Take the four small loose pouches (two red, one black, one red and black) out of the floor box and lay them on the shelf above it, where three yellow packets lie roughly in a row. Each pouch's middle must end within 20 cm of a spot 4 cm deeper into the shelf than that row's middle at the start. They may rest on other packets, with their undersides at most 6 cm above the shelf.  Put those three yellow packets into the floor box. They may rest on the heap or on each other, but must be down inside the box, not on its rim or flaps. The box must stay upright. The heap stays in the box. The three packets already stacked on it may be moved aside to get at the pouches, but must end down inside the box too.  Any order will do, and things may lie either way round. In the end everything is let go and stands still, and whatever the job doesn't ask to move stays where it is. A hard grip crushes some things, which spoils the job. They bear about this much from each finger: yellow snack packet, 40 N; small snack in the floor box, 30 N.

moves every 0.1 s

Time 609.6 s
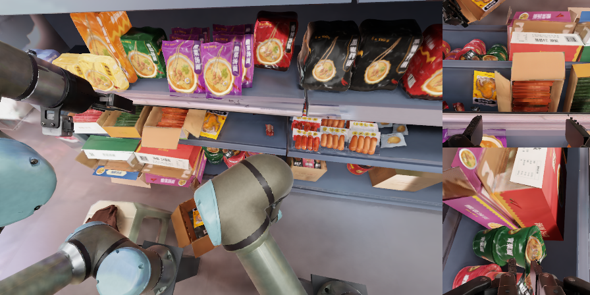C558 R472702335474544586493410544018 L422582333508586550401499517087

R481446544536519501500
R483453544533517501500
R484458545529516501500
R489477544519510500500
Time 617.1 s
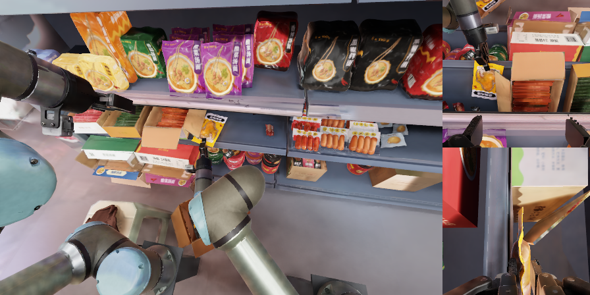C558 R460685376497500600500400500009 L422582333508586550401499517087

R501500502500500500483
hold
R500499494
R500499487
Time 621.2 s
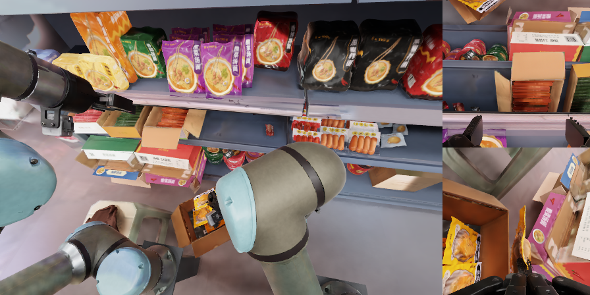C558 R463709301441573534468440573000 L422582333508586550401499517087

R489569497495495499500
R492569501497497499500
R495568506
R495568506
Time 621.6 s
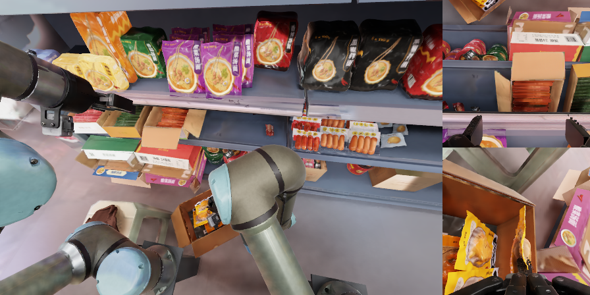C558 R459733302441575529465443574000 L422582333508586550401499517087

R496564507
R497560506
R498546505
R499535503
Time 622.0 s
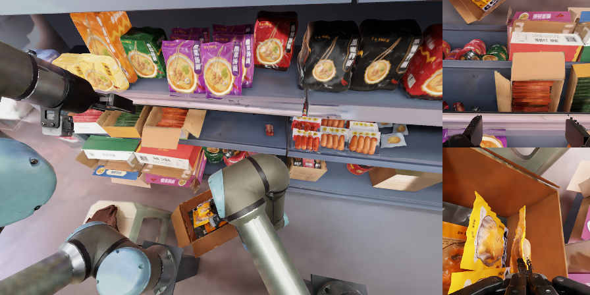C558 R458753305441575529465443574000 L422582333508586550401499517087

R499525502
R499524502
R499520502
R500518501
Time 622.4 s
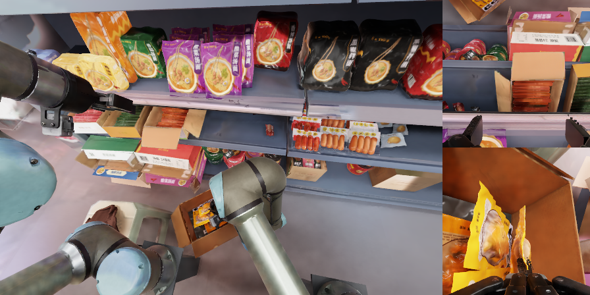C558 R458760306441575529465443574000 L422582333508586550401499517087

R500511500
R501506499
R501502499
hold
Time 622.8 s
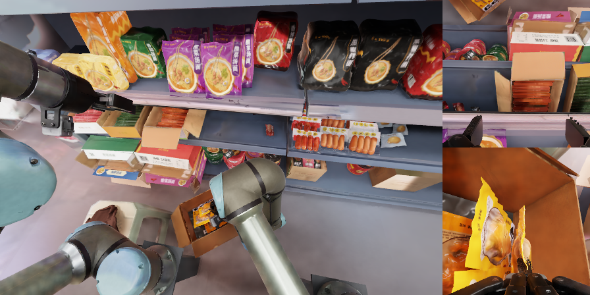C558 R458762306441575529465443574000 L422582333508586550401499517087

R500503499500500500528
R500504500500500500528
R500503500500500500527
R500502500500500500514
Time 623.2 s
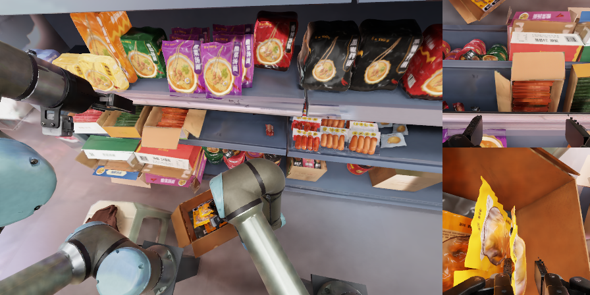C558 R458762306441575530465443574028 L422582333508586550401499517087

hold
hold
hold
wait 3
R499500497496500498500
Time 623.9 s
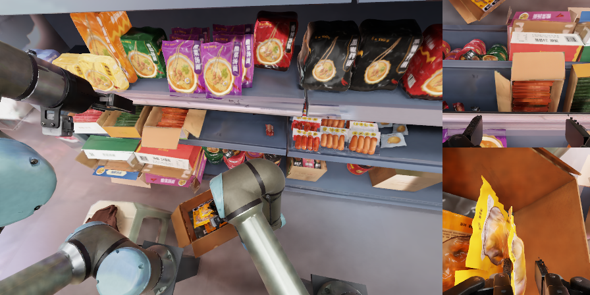C558 R458763306441575529465444575028 L422582333508586550401499517087

R498500494492500497500
R498501491488500494500
R499503490486500494500
R502506488485500493500
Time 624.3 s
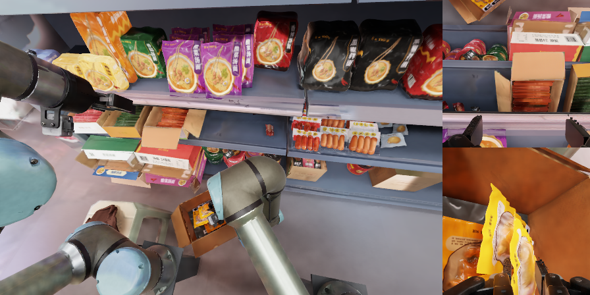C558 R457764302447583517461458582028 L422582333508586550401499517087

R505508487485500493500
R510500489488500494500
R513490491491500496500
R519470495496500498500
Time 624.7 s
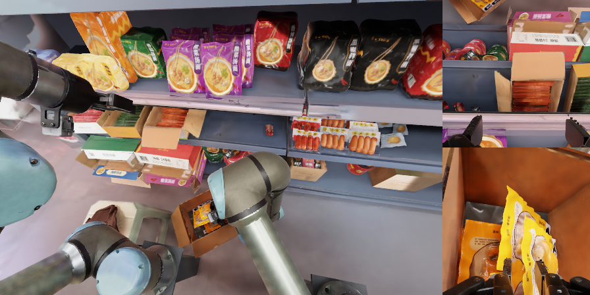C558 R461764298452588505459473587028 L422582333508586550401499517087

R523457497
R525443500
R523440501
R509440506500500501540
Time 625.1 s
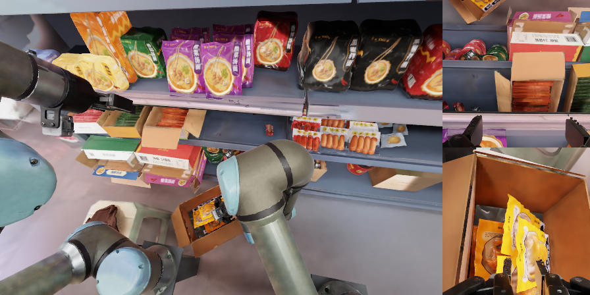C558 R469745298453588504459474587028 L422582333508586550401499517087

R497443510500500501540
R476445518500500500540
R465446521500500500540
R458452523501500500532
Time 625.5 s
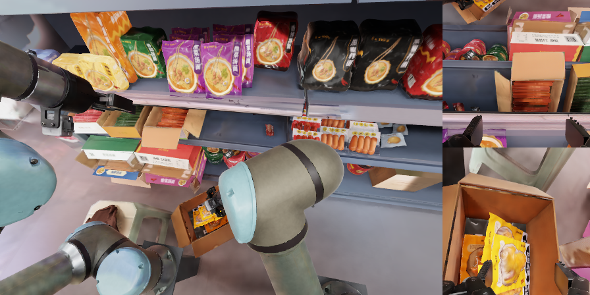C558 R461726304452588504459474587075 L422582333508586550401499517087

R463458521500500500519
R472469515500500500506
R480477512
R491489504
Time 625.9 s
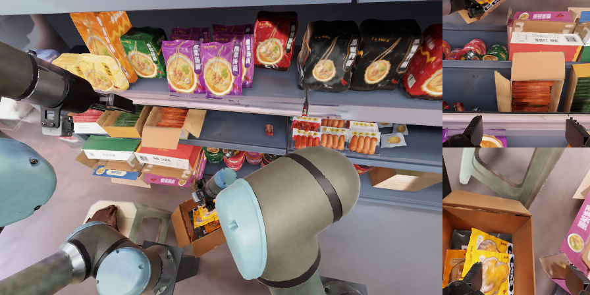C558 R452715309452588504459474587087 L422582333508586550401499517087

R496494503
hold
hold
hold
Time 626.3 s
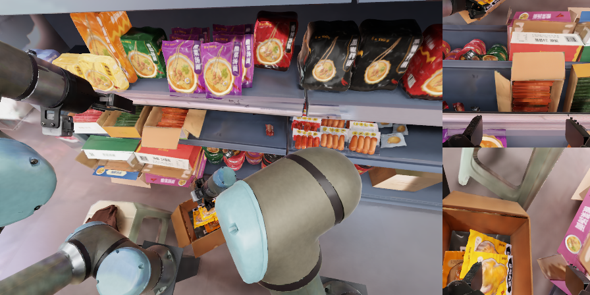C558 R451715309452588504459474587087 L422582333508586550401499517087

hold
hold
hold
hold
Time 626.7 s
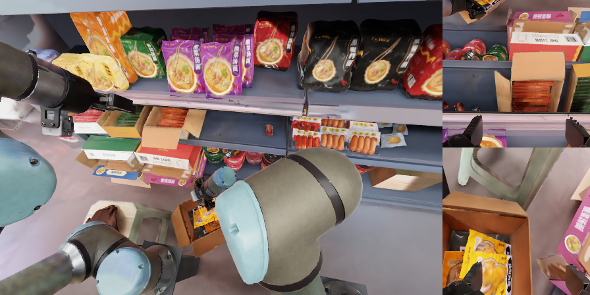C558 R451714309452588504459473587087 L422582333508586550401499517087

hold
hold
hold
hold
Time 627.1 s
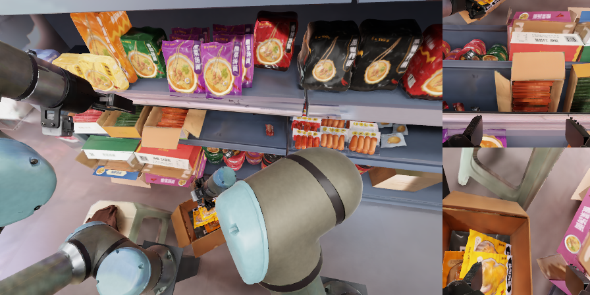C558 R451714309452588504459473587087 L422582333508586550401499517087

done
